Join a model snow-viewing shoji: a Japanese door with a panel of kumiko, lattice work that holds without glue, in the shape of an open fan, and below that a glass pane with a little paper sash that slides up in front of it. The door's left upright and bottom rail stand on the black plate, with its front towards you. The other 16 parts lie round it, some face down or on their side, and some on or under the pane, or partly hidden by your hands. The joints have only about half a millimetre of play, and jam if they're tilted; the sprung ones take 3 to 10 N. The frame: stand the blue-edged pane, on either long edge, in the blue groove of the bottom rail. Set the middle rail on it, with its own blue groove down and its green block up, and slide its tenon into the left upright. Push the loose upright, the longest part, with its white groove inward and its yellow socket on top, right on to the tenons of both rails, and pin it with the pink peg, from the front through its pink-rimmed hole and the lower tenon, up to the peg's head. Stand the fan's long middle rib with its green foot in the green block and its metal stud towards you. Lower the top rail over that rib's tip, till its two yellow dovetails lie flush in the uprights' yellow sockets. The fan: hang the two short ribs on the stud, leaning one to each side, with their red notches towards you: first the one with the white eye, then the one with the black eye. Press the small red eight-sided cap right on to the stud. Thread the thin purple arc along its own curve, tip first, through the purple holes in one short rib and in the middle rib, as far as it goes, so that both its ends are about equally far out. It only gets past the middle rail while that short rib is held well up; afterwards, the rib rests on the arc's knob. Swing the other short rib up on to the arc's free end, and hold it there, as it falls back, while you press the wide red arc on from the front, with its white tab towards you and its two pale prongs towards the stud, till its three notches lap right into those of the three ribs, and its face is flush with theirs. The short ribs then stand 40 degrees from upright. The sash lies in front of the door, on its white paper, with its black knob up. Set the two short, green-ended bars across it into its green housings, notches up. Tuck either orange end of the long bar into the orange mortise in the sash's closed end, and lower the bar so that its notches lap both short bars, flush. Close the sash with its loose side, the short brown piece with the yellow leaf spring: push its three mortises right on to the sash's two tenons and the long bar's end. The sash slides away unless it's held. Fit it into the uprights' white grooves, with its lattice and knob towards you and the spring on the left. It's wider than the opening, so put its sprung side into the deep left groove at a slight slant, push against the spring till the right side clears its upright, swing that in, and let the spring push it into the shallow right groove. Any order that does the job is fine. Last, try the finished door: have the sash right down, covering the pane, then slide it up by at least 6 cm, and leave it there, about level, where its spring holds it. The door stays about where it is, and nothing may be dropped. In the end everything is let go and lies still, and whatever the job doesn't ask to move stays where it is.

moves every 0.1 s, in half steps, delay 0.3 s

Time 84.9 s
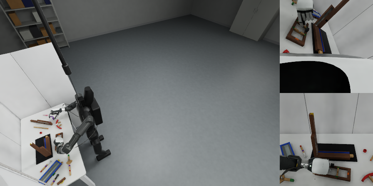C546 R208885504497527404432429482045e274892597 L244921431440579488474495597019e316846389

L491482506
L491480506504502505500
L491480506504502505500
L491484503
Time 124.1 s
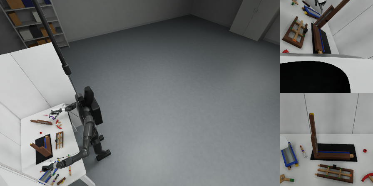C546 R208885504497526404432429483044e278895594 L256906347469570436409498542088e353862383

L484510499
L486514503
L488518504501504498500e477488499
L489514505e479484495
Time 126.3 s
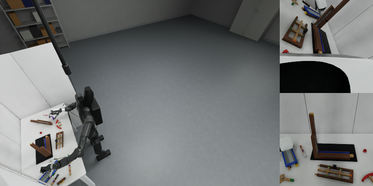C546 R208885504497526404432429483044e278895594 L251913346478571433412515544088e341856382

L493512496
L496522495
L510518492
L520512492e506488494
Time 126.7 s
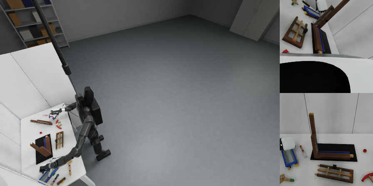C546 R208885504497526404432429483044e278895594 L249913345481569430413521544088e337853382

L523508491e507482493
L516502487500500500500
L509500490501498503500
L504502493501498506500
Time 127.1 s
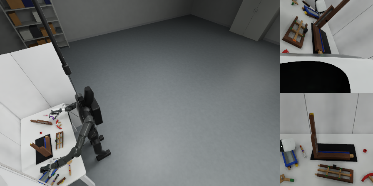C546 R208885504497526404432429483044e278895594 L250916345481569431413521545088e336853382

L504504498503500507500
L506508499504500505500
L507510497504498505500
L507508497504498505500
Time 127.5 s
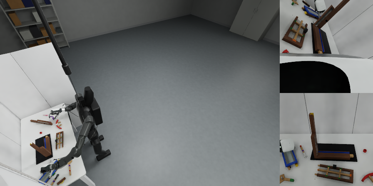C546 R208885504497526404432429483044e278895594 L250916344478569432413517545088e337853382

L507508497504500505500e500500500
L507508497502500504500e500500500
L506506494501500503500
L502504497503500507500
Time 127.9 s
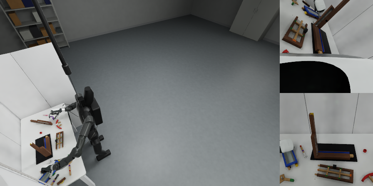C546 R208885504497526404432429483044e278895594 L251917344475571434411511545088e337854382

L501506498503498507500
L504510501502498504500
L506510502505500503500
L504508501504500505500
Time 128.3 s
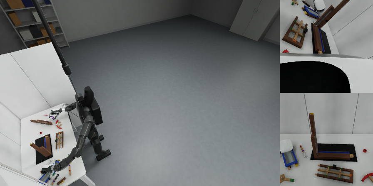C546 R208885504497526404432429483044e278895594 L251917343473570434411508545088e337855383

L506510499504498505500
L504512501504500505500
L504510501504500505500
L506504502
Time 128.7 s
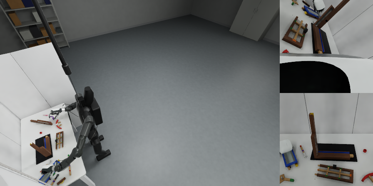C546 R208885504497526404432429483044e278895594 L251917343470571436411503545088e338857383

L506498506
L504498505
L506498499
L507500493
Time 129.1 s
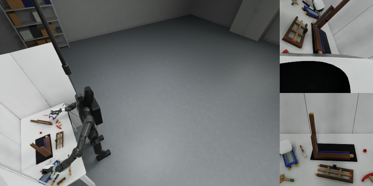C546 R208885504497526404432429483044e278895594 L251918345467571438411500546088e338858383

L506500494
L505502496500498500465
L505502496500498500465
L504502498500498500480
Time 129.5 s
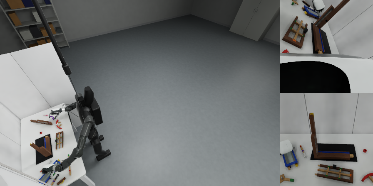C546 R208885504497526404432429483044e278895594 L251918345467571438411500546088e339858383

L504502498500500500480
L504502498500500500480
hold
hold
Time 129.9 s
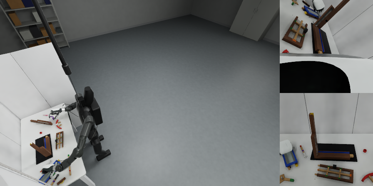C546 R208885504497526404432429483044e278896594 L251917345468571437411499546080e339857383

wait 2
R499508487497496491500 L500484500
R500518476495490482500 L498466499
R498520470493488478500 L497440505
R498518467493488478500 L495418511
R498514470493488481500 L493414510
R499510473493488481500e491512477 L499422526503502507490
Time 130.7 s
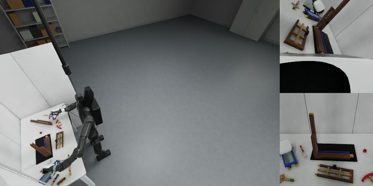C546 R208888501504524403426436481044e276896592 L253915345470572437411501545081e342855382

R499508473493488481500e491512477 L503430546507500507490
R497504476492490483500 L507438558510500507490
R497500476492488483500 L512440561514498507490
R498500474493486481500 L516446562519496508490
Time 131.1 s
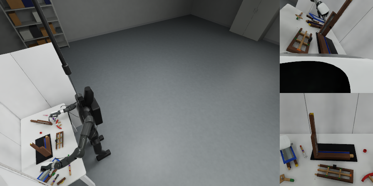C546 R208891496516518403419446477044e274897589 L253903350469573439410498544081e348847379

R500500476492488483500 L518452563519494508490
R500496476492486483496 L524458564521494505490
R501496474492486480500 L525462570525496502490
R500494476492488483500 L522466561522496500490
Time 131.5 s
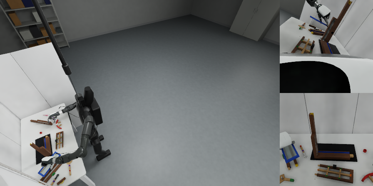C546 R208892491526511404415456472044e271898586 L256894361468579447409489540081e356842378

R502492475492486483500 L520466559523496498490
R505490475491484482500 L522466563526496498490
R503490478491488484500 L518470556520500499490
R503490478492486483500 L518470556520500499490
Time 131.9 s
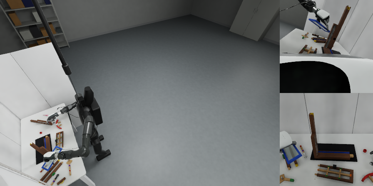C546 R209891487536501407412466466044e267898584 L261889374471587461407484533081e362839378

R505490475492484480500 L521470562526498498490
R503492478493488486500 L515472553521500497490
R506490477492486483500 L516472554521502497490
R512488475490482479500 L521472562526502493490
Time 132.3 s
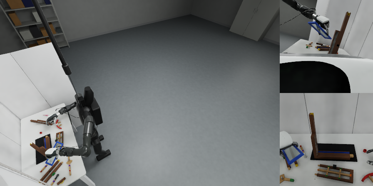C546 R211889482545490411412476459044e264897581 L265885385474594476406481527081e366836378

R508488477493488486500 L514474551519504496490
R508488477492488483500 L511472551519504496490
R515486474490482479500e473490487 L515470563526506493490
R510490478493486486500e474488492 L510472553517506497490e503502499
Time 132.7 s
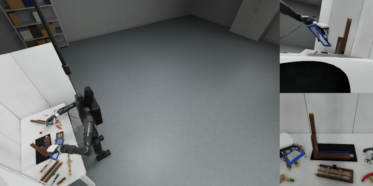C546 R212887479551480416414483452044e260897578 L269882395479597492405481525081e368834378

R512490475494486484495 L506468552518508498490e500504500
R516486472491482477495 L510470564531508494490
R523484465488478475500 L508470570534510492490
R526486462489478473500 L500462568533512494490
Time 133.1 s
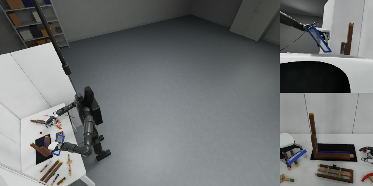C546 R215885474555467423417492444044e257896574 L271877404483598508404481522081e369833378

R528488461490478472500e475492473 L490454561534512496490
R531488461491478474500e474490475 L482450555534512499490
R536492457492476476494 L473450544535510502490
R536490457492478476494 L466450540534510504490
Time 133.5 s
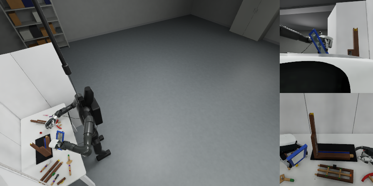C546 R220882468557450435426502433042e254896569 L273872416491594534404483522081e368834378

R543490454492476473495 L457450531534510504490
R547490455492476473500e484496463 L451450530535510505490
R552492451493476474500e483494464 L443456524537510503490
R558494450494476477500 L440462525538510501490
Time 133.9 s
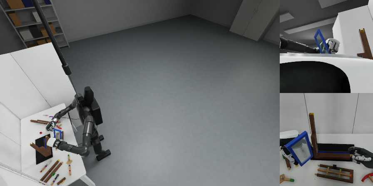C546 R227881460556437447438510422035e251896563 L268864423494583556405479521081e361836377

R556492453494478477500 L451466530533510501490e434546509
R554490459495480479500e490496464 L467468535526512501490e446542509
R544492467497484483500e483490474 L477474535523514498490
R527498477500490493500 L486486524516510498490
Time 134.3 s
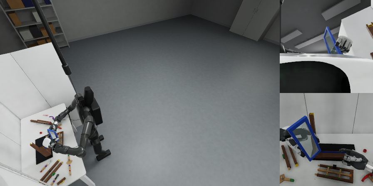C546 R237879452551424459453516413034e249896556 L258858425497567574405475519081e352841378

R518496483499492494500 L495484521509508501490
R520494485497492493500 L504480522508508503490
R522492486497492493500e485488490 L507478522508508503490e489520505
R521494487499494494500e483484493 L505480521505508503490e488522507
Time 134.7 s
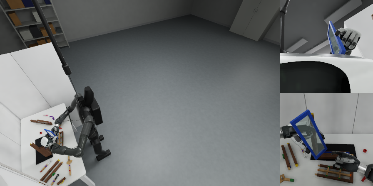C546 R243878447548420464462518409034e248895552 L256855429502559581405475521081e346846379

R515498488501496498500 L504486519506506502490
R510498492499496497500 L505492518506506499490
R511496491 L506488516504506501490
R514494490498496496500e488490492 L504486515504506501490
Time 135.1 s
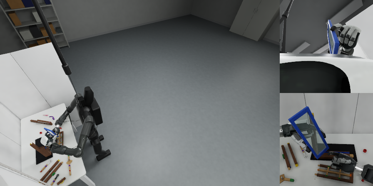C546 R247877445546417467467518407034e247894549 L257852431504556583407473523081e345848379

R512494493499496497500e484488494 L503486514503506502490e489516505
R508500496 L501490510e491516506
L499494509
L500498507
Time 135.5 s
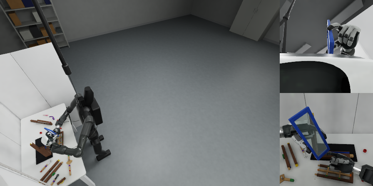C546 R249876443544416470470518406034e246894548 L258851433507554584407473525081e345849380

L500496507
L498494506
L499496504
L501498503
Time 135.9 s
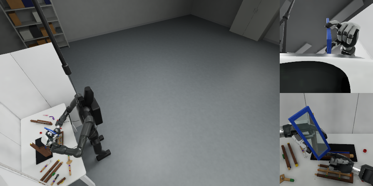C546 R249876443545416469470518406034e245893548 L258851433507553584407473525081e344850380

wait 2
R507484493
R516468484
R519462486
R517466490
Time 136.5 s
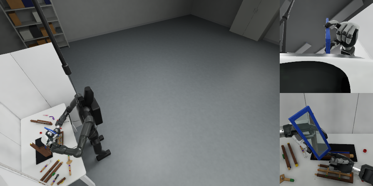C546 R249876443544416468469519407034e245893548 L258851434508553584407472526081e344851380

R513474492e484486494
R510478492e483484496
R513486495499500502489
R512490493499500502489
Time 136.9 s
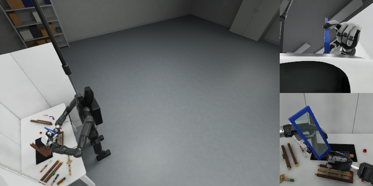C546 R251870440544416468469519407034e244892547 L258851434508553584407472526081e344851380

R513494495
R509496497
R507498497e495494497
R504500498
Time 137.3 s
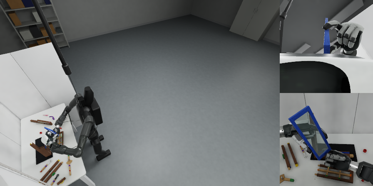C546 R253868439545416468468518407022e242890546 L258851434508553584407472526081e344851380

hold
R500500500500500500479
R500500500500500500479
R499500502500500500493
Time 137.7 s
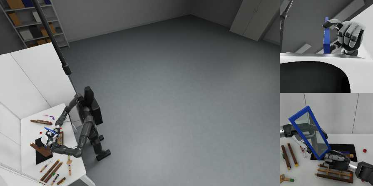C546 R254868439545416469469518407022e242890546 L258851434508553584407472526081e344851380

R500500500500500500493
R500500500500500500493
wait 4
L500500500500500500514
L500500500501500498505
hold
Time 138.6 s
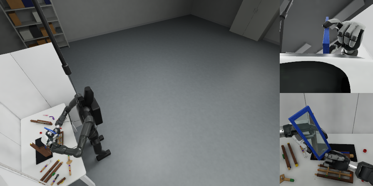C546 R254868439545416469469518407010e242890546 L258851434508553584407472526081e344851380

hold
hold
hold
L501502503500500500513
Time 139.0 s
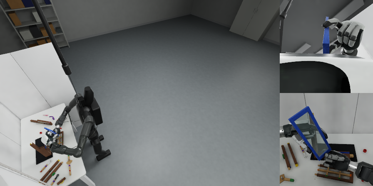C546 R254868439545416469469518407010e242890546 L258851434508553584407472526081e344851380

L501504506499500502513
L501504506499500502509
L501504503
L497494486
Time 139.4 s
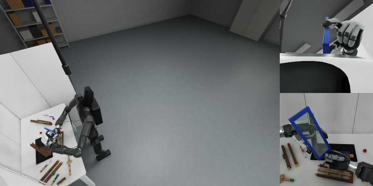C546 R254868439545416469469518407010e242890546 L258851434508553584408472526087e344851380

L495486475
L493472457
L493460447e487494501
L492470461e490500501
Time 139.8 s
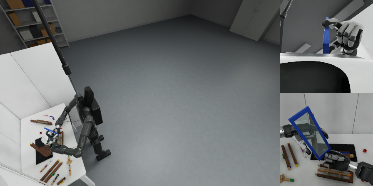C546 R254868439545416469469518407010e242890546 L258851433508553584407473526088e344850380

L493486486
hold
hold
hold
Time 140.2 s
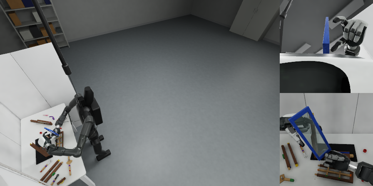C546 R254868439545416469469518407010e241890546 L257845425507553584408471525088e343849380

hold
R488514499506502506493 L509496472497494501496
R475526498513506513493 L516494444496488502500
R475528495512506515493 L516494441496486502500
R457524503514510519493 L522506435497476505494
R442524507515514524493 L529516435496470507494e574524501
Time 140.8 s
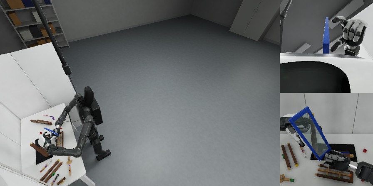C546 R253870439547419466467520408010e240888547 L258845423505554584407471525088e345849380

R449516507511512519493 L526520450495476504500e557528505
R446510509509512518493e472464517 L519530462502476501494
R438510514510512521493e469458520 L515540467502472504493
R439508515511512519493 L513538473501476503500
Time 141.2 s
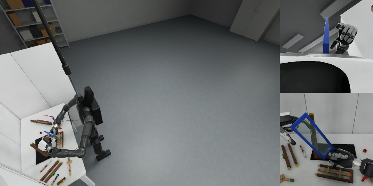C546 R243874440553428455457523413010e236884549 L262845412490557581406468511084e354850379

R436506517511514519493 L514542476502476504494
R434508519512514522493 L510544478503472507494e550542519
R443506517511512519493 L511542481503476502500e541540521
R436506520514514519493 L509548487505478503494
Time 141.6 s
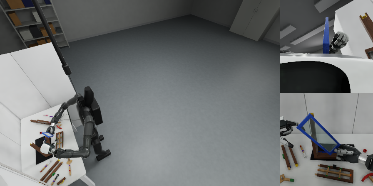C546 R233876442557438447448523417010e232878553 L263850407475556579407463497075e363855381

R433506525514514522493 L504550491506474509494
R441504520511512519493 L504544493506478506500
R439508522514514519493 L508548496506478506494
R434512526517514521493 L506548492502474511493
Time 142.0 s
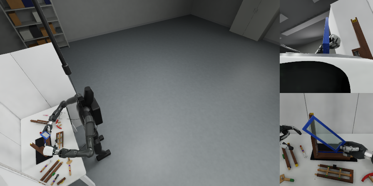C546 R222877446560450437439522424010e229872557 L264857403458554573412457480067e370862385

R448510520513512516493e483460515 L506540494504480508500
R444510522514514519493e484460513 L509544497504478508494
R440516525519514522493 L509548490501470513494
R454512518513510516493 L509538494504480508500
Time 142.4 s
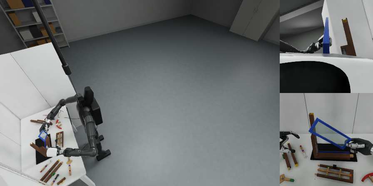C546 R210879450559463428430521432010e227867560 L265864402445550567418453468061e376870390

R453516519515510517493 L513544495504478505500
R449528521522512522493 L514548486497470508500
R446540524525514524493 L523554484496466509500
R447542522525514524493 L527562485496466507500
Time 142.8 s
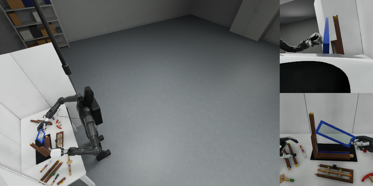C546 R202882453557477421423518439010e225861562 L266871400431547555428446456055e380878397

R462550510526510525493e487472487 L537556481492464504500
R473552501526506525493e487474477 L542550480492464502500
R485550490523502527493 L543532483493472503500
R495544482519500525493 L539518488495480504500e528528555
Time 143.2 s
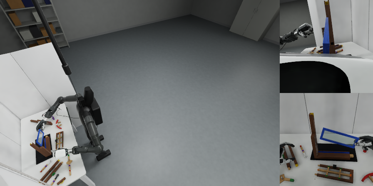C546 R193891457551500414415515449010e224859561 L270879395417546533444438446055e385886405

R503538481515500517493 L533508491495484504500e522526549
R507524478508498513493 L519506496501490503500
R506514480504498512493e493486474 L509508501
R506510480503498509493e492482476 L503504499
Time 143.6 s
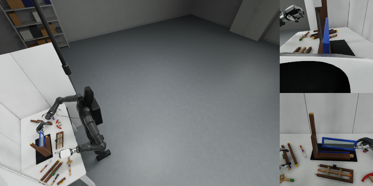C546 R191901456549520415413509452010e222857556 L278882392412545517455432442055e389890413

R506508484503496509493
R504504483502498508493 Le498514518
R503506485502498508493 Le497516519
R503508488504498508493
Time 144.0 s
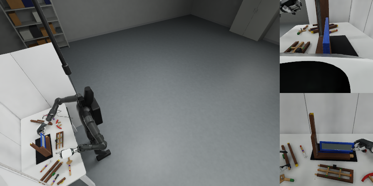C546 R193903452549525416413505451010e222856552 L278883393412544517455433441055e390892417

R503506488503498507493e495488482
R500502493e496486485
R499498494
R495496497
